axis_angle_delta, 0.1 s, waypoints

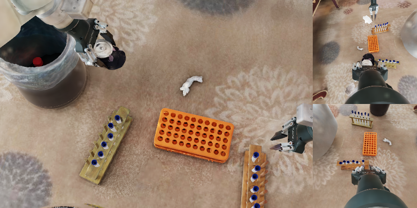R 478 -227 179, -5 34 -94, 99 14 0, 26. L 531 258 318, 11 -41 -90, -99 -4 -11, 68. Camera 87 -15 1212, 36 12 -92, 31 -95 0

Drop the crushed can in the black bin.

right position: 0.1 0.0 0.0; rotation: 0.53 -0.58 -0.62 0.8; gripper: 2.6
left position: 0.5 5.2 1.6; rotation: -0.26 0.10 0.96 6.5; gripper: 2.8
